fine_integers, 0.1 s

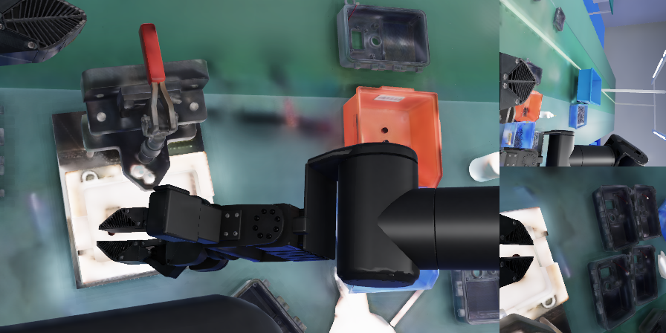R 218 -75 58, 6 64 -76, 99 -16 -6, 15. L 347 -16 380, 22 -95 -21, -97 -23 0, 0. Camera 147 -3 866, 17 -29 -94, -6 -96 28
21773,-7540,5832,-19706,-16425,-6658,1536,34720,-1560,37978,15473,-12267,12487,0

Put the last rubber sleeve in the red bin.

21958,-7663,5531,-19747,-16433,-6681,1625,34742,-1560,37967,15472,-12269,12485,0
